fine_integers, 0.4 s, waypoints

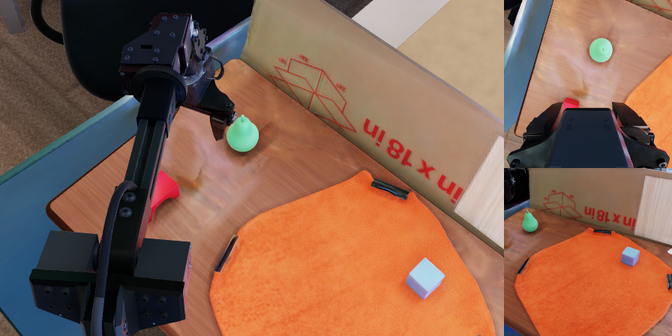R 300 229 132, 11 3 -99, 36 -93 2, 51. Camera -2 -151 818, 37 36 -85, 70 -72 0
30036,22881,13242,-30799,-5675,-1771,5120

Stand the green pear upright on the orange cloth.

37260,22980,7734,-30080,-8581,-1102,5120
